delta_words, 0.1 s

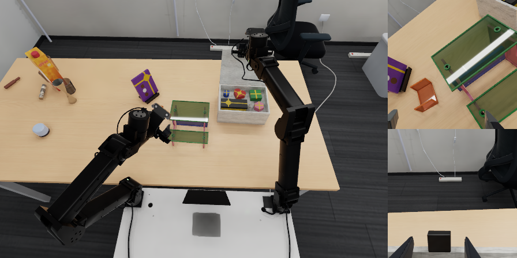R 245 630 810, 7 37 93, 100 0 -8, 40. L -140 678 451, 33 51 79, 75 36 -55, 70. Camera 905, -1 86 51, 100 2 0

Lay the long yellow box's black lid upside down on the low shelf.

R left 3 up 18 near 26 tipaway 1 ccw 1 open 1 L right 22 up 17 tipaway 9 cw 5 tipleft 4 close 1
